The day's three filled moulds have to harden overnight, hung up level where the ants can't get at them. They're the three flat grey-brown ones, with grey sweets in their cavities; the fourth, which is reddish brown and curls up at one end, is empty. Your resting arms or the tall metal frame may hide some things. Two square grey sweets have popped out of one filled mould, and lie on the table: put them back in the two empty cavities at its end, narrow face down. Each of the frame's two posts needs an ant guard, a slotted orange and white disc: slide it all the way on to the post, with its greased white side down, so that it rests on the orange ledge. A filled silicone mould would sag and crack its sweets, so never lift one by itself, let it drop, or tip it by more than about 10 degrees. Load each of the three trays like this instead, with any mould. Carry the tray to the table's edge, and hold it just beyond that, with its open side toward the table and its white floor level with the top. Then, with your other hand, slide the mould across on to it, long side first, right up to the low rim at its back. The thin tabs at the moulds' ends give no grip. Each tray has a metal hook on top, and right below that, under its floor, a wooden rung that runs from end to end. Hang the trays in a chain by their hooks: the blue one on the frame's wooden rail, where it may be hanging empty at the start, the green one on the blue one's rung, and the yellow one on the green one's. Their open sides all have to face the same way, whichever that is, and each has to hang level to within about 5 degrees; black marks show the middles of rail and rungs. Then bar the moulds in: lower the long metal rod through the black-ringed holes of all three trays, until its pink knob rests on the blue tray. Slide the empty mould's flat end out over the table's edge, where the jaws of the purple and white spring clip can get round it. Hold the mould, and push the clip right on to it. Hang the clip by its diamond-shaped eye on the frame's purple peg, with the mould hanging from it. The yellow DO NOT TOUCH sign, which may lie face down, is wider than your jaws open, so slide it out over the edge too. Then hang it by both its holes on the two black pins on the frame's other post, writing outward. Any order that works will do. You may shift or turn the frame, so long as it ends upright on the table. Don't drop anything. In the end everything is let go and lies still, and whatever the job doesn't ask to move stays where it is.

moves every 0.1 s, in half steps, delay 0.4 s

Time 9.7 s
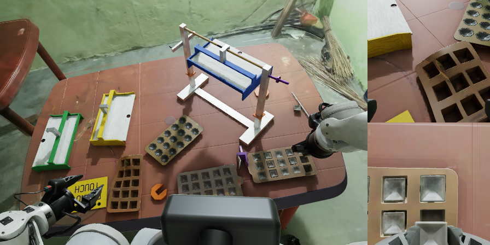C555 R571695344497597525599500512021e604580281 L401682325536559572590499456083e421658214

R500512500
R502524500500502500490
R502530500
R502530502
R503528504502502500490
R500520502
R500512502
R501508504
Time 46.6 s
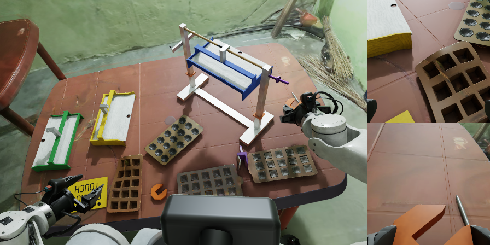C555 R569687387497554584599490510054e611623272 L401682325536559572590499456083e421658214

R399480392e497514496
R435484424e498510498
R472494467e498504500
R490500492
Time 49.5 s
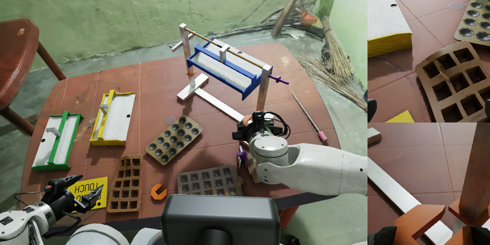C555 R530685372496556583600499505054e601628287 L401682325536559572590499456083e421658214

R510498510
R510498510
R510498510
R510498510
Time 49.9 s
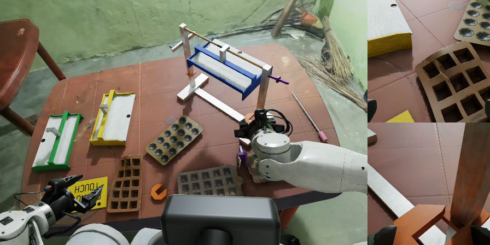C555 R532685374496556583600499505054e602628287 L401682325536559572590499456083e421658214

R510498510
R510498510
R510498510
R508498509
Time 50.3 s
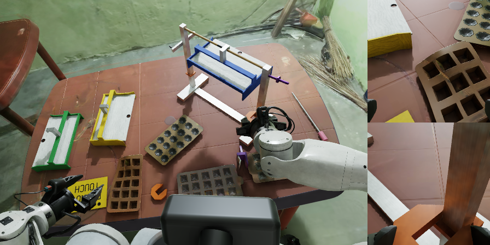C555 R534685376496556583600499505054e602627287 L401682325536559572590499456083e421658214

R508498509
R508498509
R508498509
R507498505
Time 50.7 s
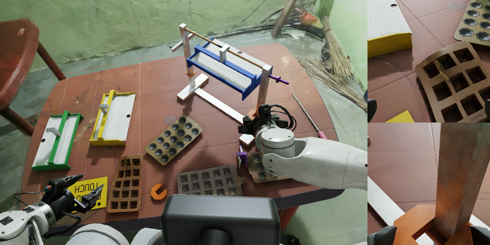C555 R535685377496556583600499505054e603627287 L401682325536559572590499456083e421658214

R505498505
R505498507
R508498509
R507498507
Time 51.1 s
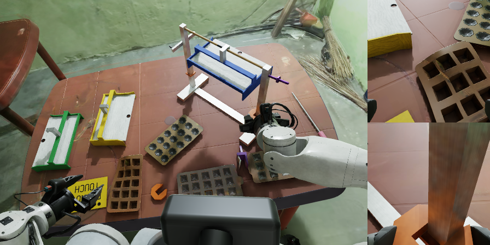C555 R536686378496556583600499505054e603627286 L401682325536559572590499456083e421658214

R507498507
R507498507
R507498507
R507498507
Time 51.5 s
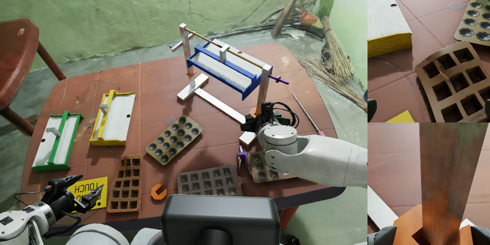C555 R537686379496556583600499505054e603626286 L401682325536559572590499456083e421658214

R505500505
R503502504
hold
hold
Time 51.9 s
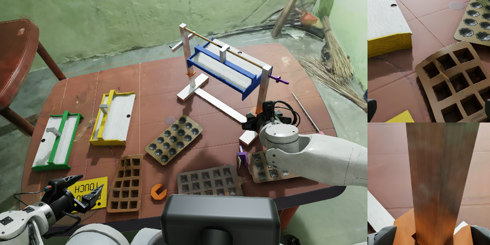C555 R538685380496556583600499505054e603626286 L401682325536559572590499456083e421658214

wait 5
R500500500500500500514
R500500500500500500514
R500500500500500500513
hold
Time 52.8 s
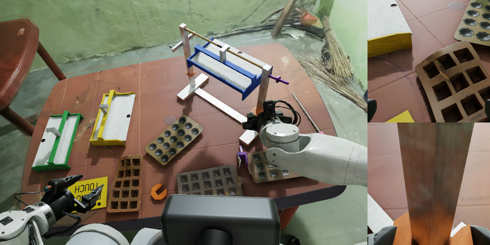C555 R539686381496556583600499505054e603626286 L401682325536559572590499456083e421658214

hold
hold
hold
R500494490
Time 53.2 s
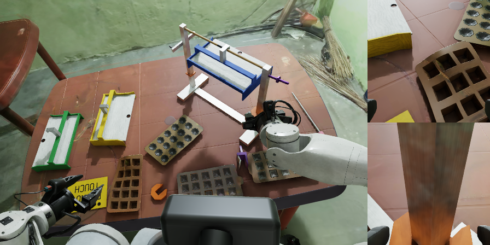C555 R539686381496556583600499505067e603626286 L401682325536559572590499456083e421658214

R500486480
R502482475
R502482475
R502482475
R499480474
R500480476
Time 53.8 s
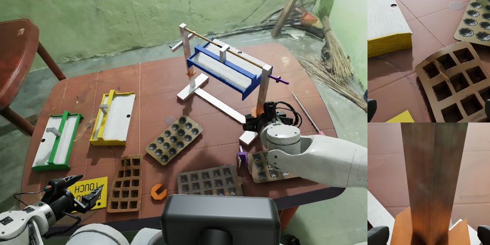C555 R539684378496556583600499505067e604625285 L401682325536559572590499456083e421658214

R499488486
R501496494
hold
hold
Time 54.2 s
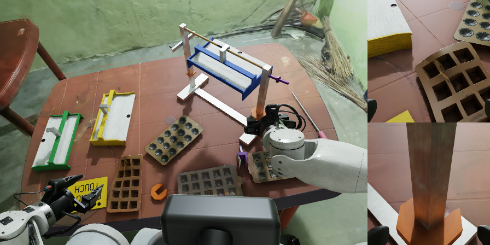C555 R539681373496556583600499505067e606624282 L401682325536559572590499456083e421658214

R500518490502506500500e494514501
R495552470506516501500e481544506
R484568458504516501500e477554506
R488550468498508500500e486532503
R496516491
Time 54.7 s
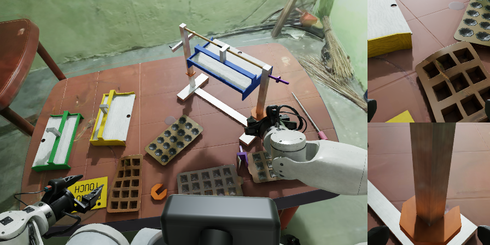C555 R539680372497555583600499504067e607625281 L401682325536559572590499456083e421658214

hold
hold
hold
L503500508e496502503
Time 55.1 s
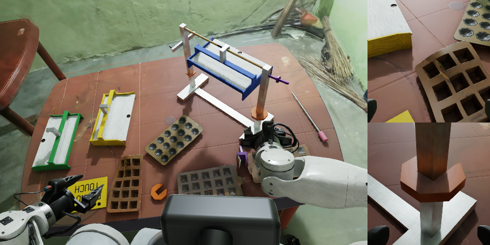C555 R538689367504553585600500496067e604631282 L401682325536559572590499456083e421658215

L513498528506504499500e488504512
L529494558512508498500e476508527
L541492582515512495500e465512543
L555488600517514495500e457512555
L567488610517514495500e451510564
L576488614515514495500e448504570
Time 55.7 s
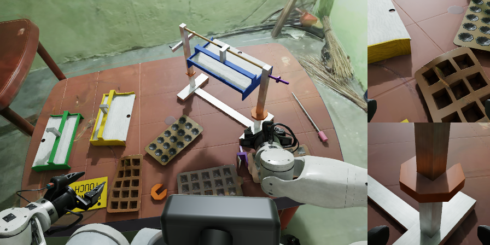C555 R538689367504553585600500495067e604631282 L402682329538557573589500454083e419658217

L579490612514514497500e445498577
L578496604512512500500e445492579
L570504593508510501500e447484577
L557510581505506503500e450476574
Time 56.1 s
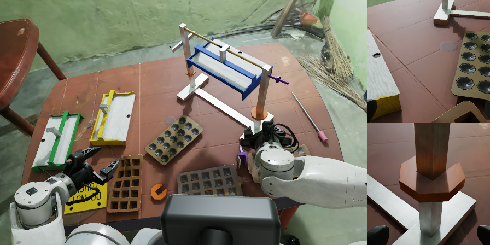C555 R538689367504553585600500495067e604631282 L415680350546547575584503446083e411660228

L542518572503502508500e454470569
L527524560502500510500e459466562
L509528549498496513500e463464554
L495528540498494513500e469466544
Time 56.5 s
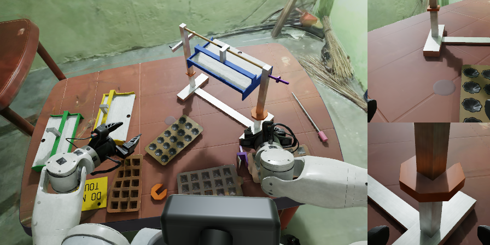C555 R538689367504553585600500495067e604631282 L430679371552540575580507440083e400658243

L487524531500494510500e476470535
L484520521499494508500e484476523
L486512513499496506500e490486514
L495504505e495494507
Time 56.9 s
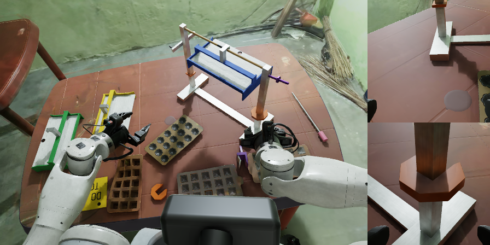C555 R538689367504553585600500495067e604631282 L435683382549543576580512441083e392652255

hold
hold
hold
hold
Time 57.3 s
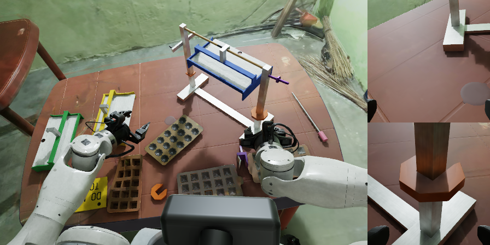C555 R538689367504553585600500495067e604631282 L432687387544546577581517444083e389647260

L503498504e500500502
L512500508501498496500e503504508
L521506514502496489500e508510513
L535510522501494484500e514518520
L546512530500492480500e520520529
L557512536502490477500e523522536
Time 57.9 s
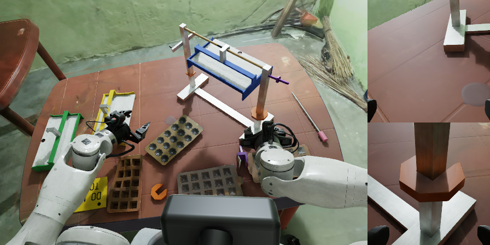C555 R538689367504553585600500495067e604631282 L433687387543546578582517445083e389647261

L568514540500488478500e526522544
L579516543498488476500e532522551
L586514545498488476500e535518559
L589516543496488478500e536512565
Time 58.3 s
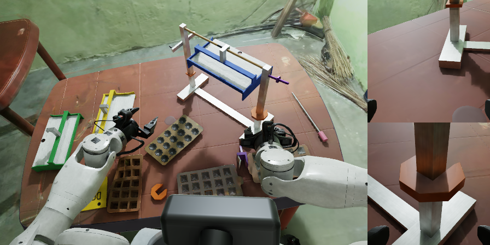C555 R538689367504553585600500495067e604631282 L441688393545539580586507449083e392650266

L591514542495488483500e539506570
L591516540493488485500e542500574
L588516539494488489500e545492577
L580516536493488497500e545484577
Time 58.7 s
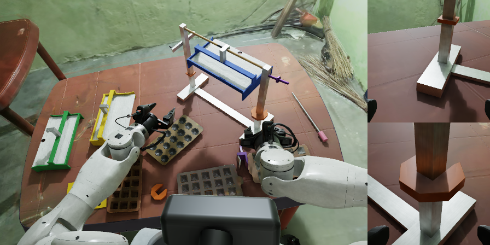C555 R538689367504553585600500495067e604631282 L457692401543533584590491457083e398654277

L567514535492488501500e544476575
L553508533495486505500e543468571
L534504532498486511500e541462568
L520500531499486514500e540458562
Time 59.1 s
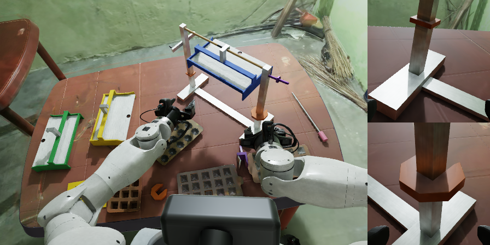C555 R538689367504553585600500495067e604631282 L475695409538533586592480467083e406653291

L504494532499484516500e536456554
L496486531503484516500e535456548
L485482531505484515500e530458541
L479480528505486515500e526462532
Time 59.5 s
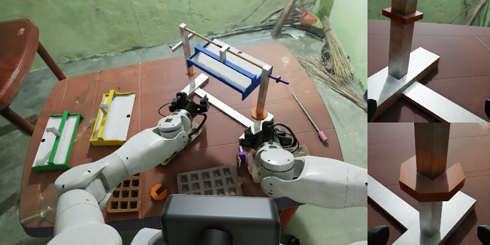C555 R538689367504553585600500495067e604631282 L484697416527538588596483478083e415646306

L480478524504488513500e521468525
L483482519504492509500e515476518
L492488512503496504500e510486510
L497496505e505496503
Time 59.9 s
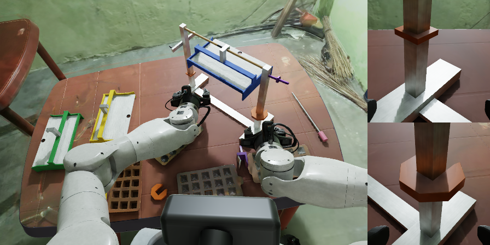C555 R538689367504553585600500495067e604631282 L482695422512539591599494490083e421638315

hold
hold
hold
hold
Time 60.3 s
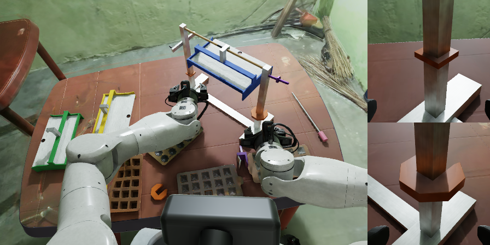C555 R538689367504553585600500495067e604631282 L479692425505537593600500495083e424633318

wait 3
R502506510500500500478 L502504510500500500464
R502512520500500500478 L504508522500500500464
R503514526500500500487 L503512526500500500477
R502514524 L500512524498500500495
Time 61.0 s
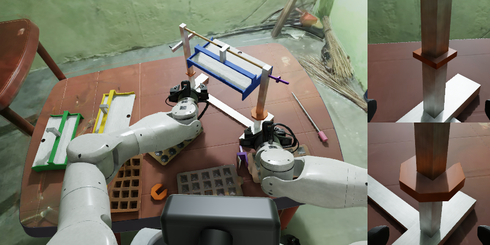C555 R538689367504553585600500495067e603631282 L479692425505537593600500495083e424633318

R502512522 L500510522
R502510520 L500508520
R501508518 L499508518
R501508518 L499508516
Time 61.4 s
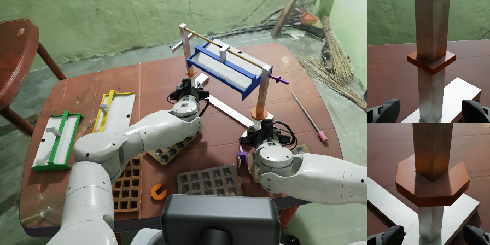C555 R538691371504553585600500496046e602632284 L480693429505537593600500495047e428634319

R501506514 L501506514
R502506512 L500506512
R500506512 L500508510
R500504512 L500506510
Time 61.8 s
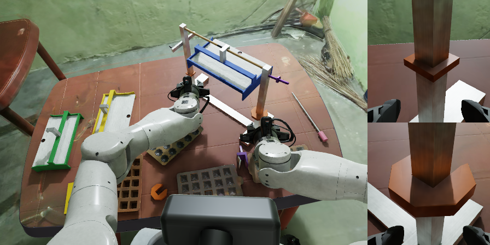C555 R538694374504553585600499496046e601633285 L480695433505538592600500495047e432635320

R500504510 L500506510
R500504510 L502504510
R499504508 L499504508
R499502508 L499504506
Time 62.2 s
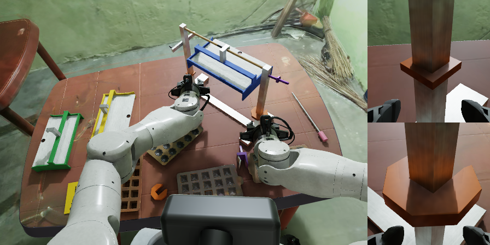C555 R539695377504553585600499496046e600633286 L480696435505538593600500495047e435636320

R499502508 L499504506
R499502508 L501506506
R499502506 L501504506
R499502506 L501504506
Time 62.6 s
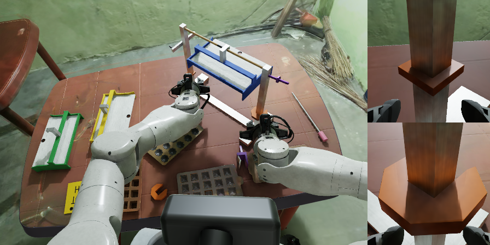C555 R539696378504553585600499496046e599634287 L480696437505538593600500495047e437636320

R499502506 L501504506
R499504508 L501504506
R499504508 L501504506
R501502506 L501504506
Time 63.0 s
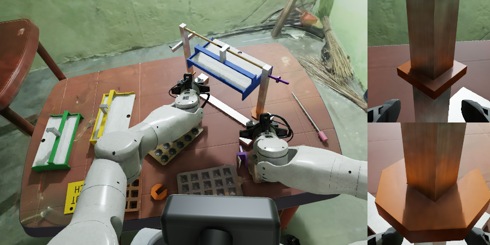C555 R539697379504553585600499495046e599634287 L480697439505538593600500495047e440637321

R501502506 L499504506
R499502506 L499504504
hold
hold
